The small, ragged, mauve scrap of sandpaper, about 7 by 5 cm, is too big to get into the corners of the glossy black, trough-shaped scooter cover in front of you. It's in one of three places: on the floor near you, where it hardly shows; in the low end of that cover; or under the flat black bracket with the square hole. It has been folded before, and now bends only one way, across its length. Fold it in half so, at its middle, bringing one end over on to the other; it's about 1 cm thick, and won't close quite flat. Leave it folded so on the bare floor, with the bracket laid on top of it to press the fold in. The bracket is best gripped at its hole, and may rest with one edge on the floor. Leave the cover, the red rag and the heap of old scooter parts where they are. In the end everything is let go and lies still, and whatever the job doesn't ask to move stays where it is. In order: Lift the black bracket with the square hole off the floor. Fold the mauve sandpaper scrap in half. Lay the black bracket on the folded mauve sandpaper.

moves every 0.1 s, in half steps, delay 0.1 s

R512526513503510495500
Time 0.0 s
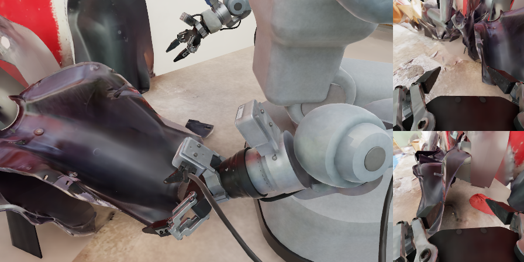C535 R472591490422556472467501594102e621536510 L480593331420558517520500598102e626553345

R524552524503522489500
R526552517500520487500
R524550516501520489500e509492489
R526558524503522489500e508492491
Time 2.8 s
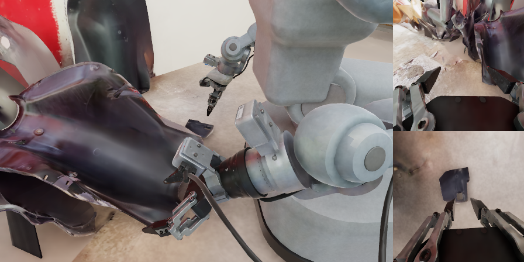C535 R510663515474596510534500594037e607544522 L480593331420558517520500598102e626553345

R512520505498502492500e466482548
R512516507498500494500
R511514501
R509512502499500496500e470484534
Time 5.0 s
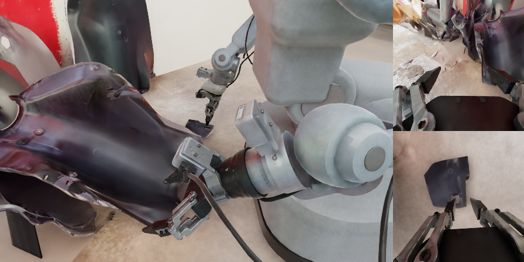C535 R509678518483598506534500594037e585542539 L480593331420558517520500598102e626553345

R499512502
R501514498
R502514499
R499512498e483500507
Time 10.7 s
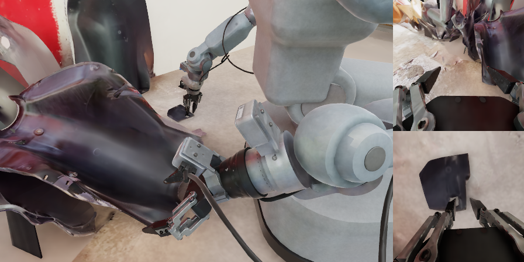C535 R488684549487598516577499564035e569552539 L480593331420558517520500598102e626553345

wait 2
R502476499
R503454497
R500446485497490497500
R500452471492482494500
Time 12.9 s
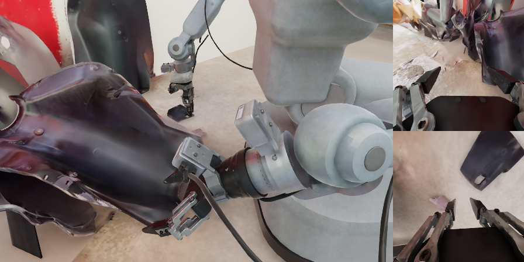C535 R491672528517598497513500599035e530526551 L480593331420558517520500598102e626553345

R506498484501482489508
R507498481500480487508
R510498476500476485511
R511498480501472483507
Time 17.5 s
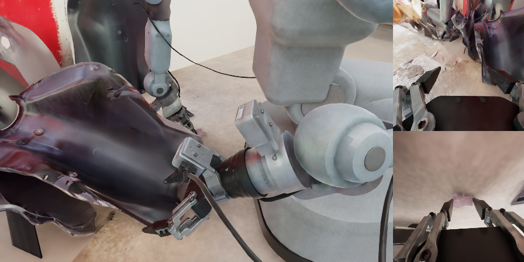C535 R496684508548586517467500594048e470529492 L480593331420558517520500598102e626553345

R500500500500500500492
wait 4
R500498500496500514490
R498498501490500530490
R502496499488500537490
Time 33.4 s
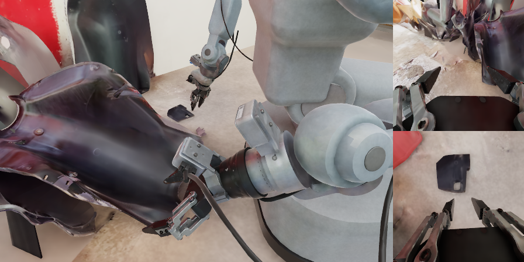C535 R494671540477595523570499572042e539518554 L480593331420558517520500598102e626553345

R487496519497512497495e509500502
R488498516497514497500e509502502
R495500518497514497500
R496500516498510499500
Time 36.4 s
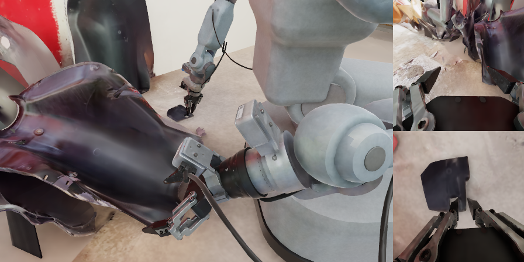C535 R487684549482596521577500563023e535529551 L480593331420558517520500598102e626553345

R504502499499500498477
R502502499500500500477
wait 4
R503458497
R505412494
R508418471500502500490
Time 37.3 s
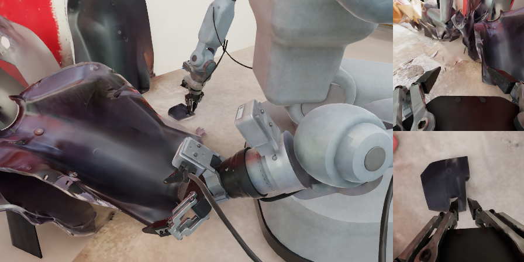C535 R489679550484596522578498563023e536526552 L480593331420558517520500598102e626553345

R514450435499502502490
R523472422496502501490
R532482432498504501490
R534492431498506501490
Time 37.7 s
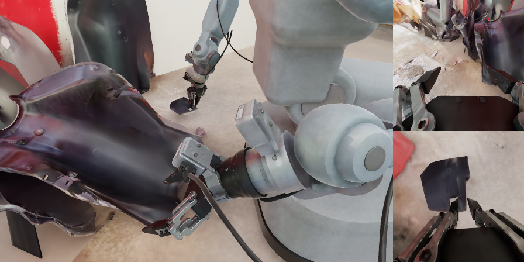C535 R493669540483596524580499560023e539519554 L480593331420558517520500598102e626553345

R540498423
R538498424498504499490
R536496426498506499490
R534496425e511528495
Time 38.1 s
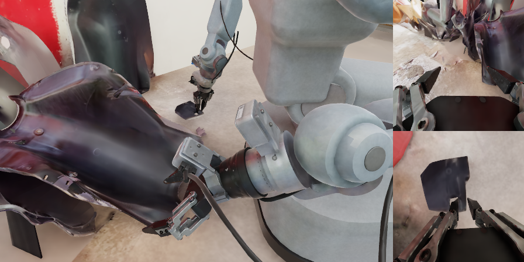C535 R499669528485596524582499557023e539521554 L480593331420558517520500598102e626553345

R536496426498504501490e513532494
R538498424498506501490
R534496425498506501490
R519496453
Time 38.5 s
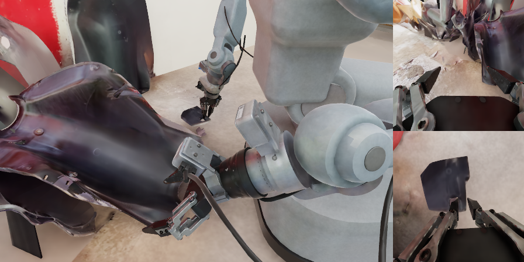C535 R507668514486596524585499553023e540528552 L480593331420558517520500598102e626553345

R520514469
R519528480500502500490
R524532476e517538489
R512518490e521524494
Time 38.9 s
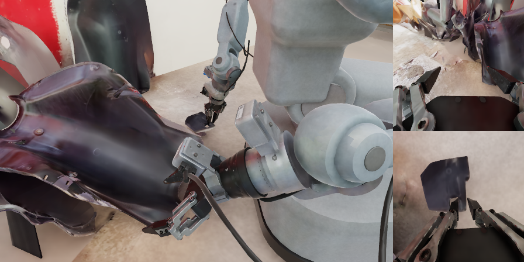C535 R511672509486596524585499553023e540533551 L480593331420558517520500598102e626553345

R510516499
R506516505
R507518502
R504512501
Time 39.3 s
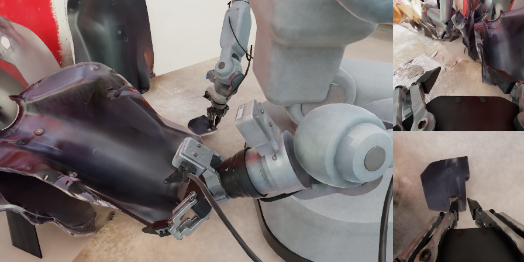C535 R514675508486596524585499552023e543536550 L480593331420558517520500598102e626553345

R504510501e518510499
R504508501e522508498
R507510502
R504510501
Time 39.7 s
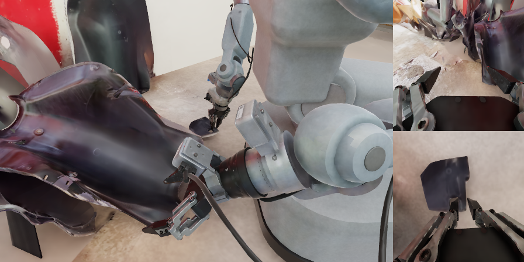C535 R515678509487596524585499552023e545538549 L480593331420558517520500598102e626553345

R502510501
R500506500
Re514504498
Re515504500
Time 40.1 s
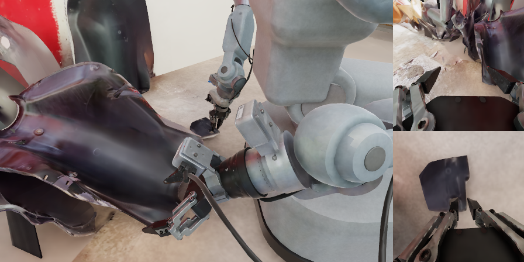C535 R516679509486596524585499552023e546539549 L480593331420558517520500598102e626553345

hold
hold
hold
hold
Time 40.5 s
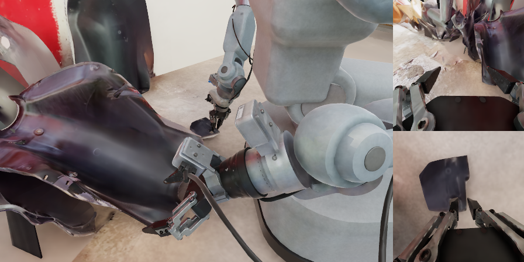C535 R516679509486596524585499552023e548539549 L480593331420558517520500598102e626553345

R500500500500500500514
R500500500500500500513
R500500500500500500512
hold
hold
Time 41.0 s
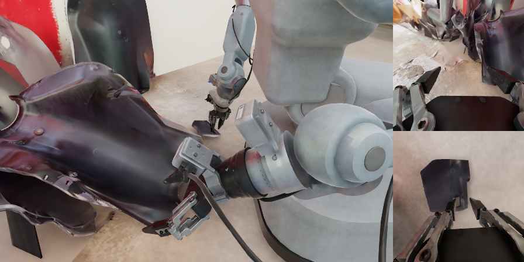C535 R516679509487596524585499552035e548539549 L480593331420558517520500598102e626553345

hold
hold
R501482498
R503464495
R502446491
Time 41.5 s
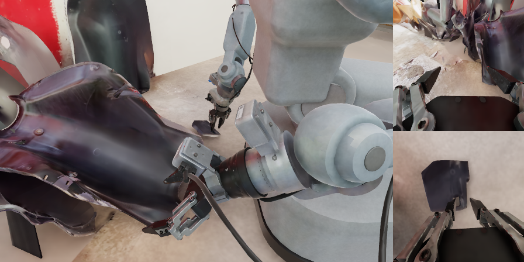C535 R516677509487596524585499552035e548538549 L480593331420558517520500598102e626553345

R503440489
R502426485e517454516
R504414484e518446518
R504444484
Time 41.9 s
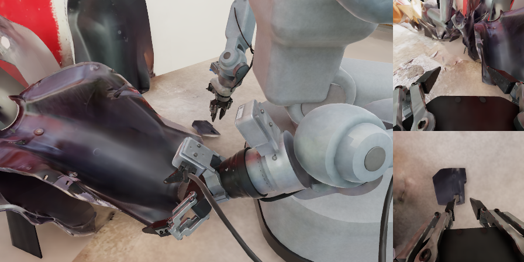C535 R517664508487596525585498552035e549531552 L480593331420558517520500598102e626553345

R501480489
R501498496
hold
hold
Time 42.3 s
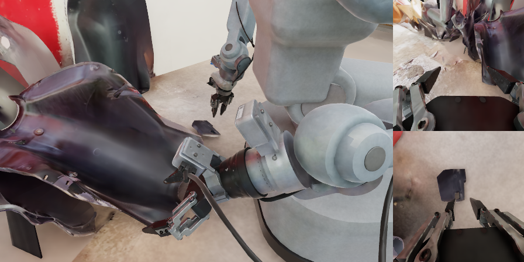C535 R517660507487596524585499552035e550527553 L480593331420558517520500598102e626553345

hold
hold
hold
hold
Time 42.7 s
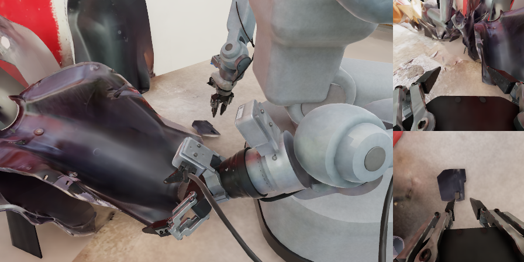C535 R517659507486596524585499552035e550527553 L480593331420558517520500598102e626553345

hold
hold
hold
hold
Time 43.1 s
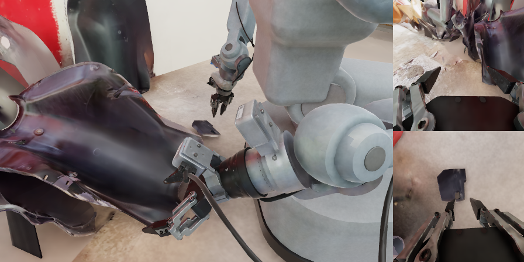C535 R517659507486596524585499552035e550527553 L480593331420558517520500598102e626553345

hold
hold
hold
hold
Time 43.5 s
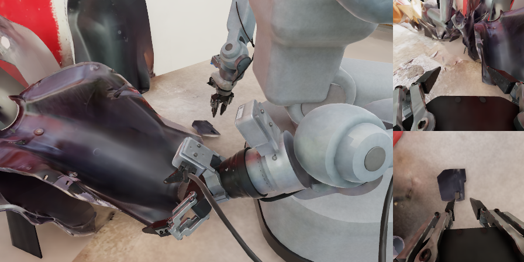C535 R517659507486596524585499552035e550527553 L480593331420558517520500598102e626553345

done
